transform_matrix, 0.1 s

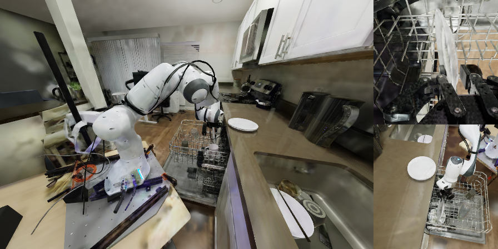R 727 72 -138, 35 18 -92, -64 77 -9, 29. Camera -19 -501 362, 53 72 -45, 81 -58 1
matrix: -0.688 -0.636 0.351 0.727 -0.615 0.767 0.183 0.072 -0.385 -0.090 -0.919 -0.138; gripper: 0.029

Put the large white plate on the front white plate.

matrix: -0.632 -0.725 0.275 0.728 -0.682 0.688 0.247 0.072 -0.369 -0.031 -0.929 -0.141; gripper: 0.030
